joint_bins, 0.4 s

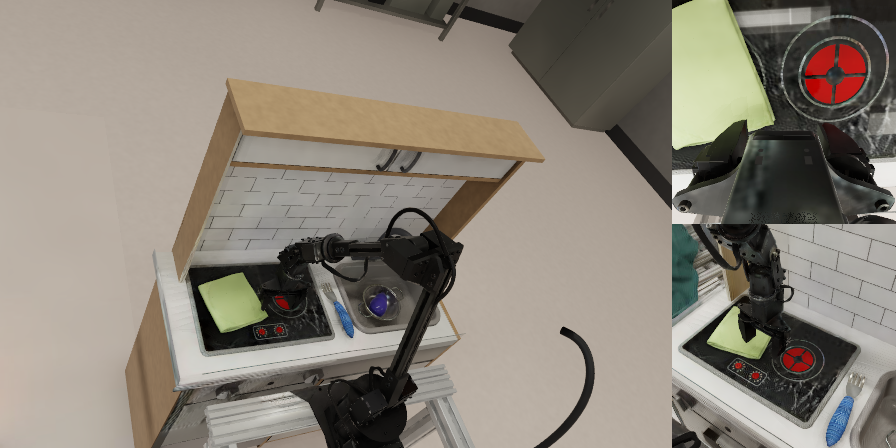R joints 13 18 35 -1 40 16, 257 61 101, -5 -2 -100, -5 -100 2, 54. Camera -204 498 916, 53 -52 -67, -32 -85 41

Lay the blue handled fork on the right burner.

95 120 144 128 120 85 250
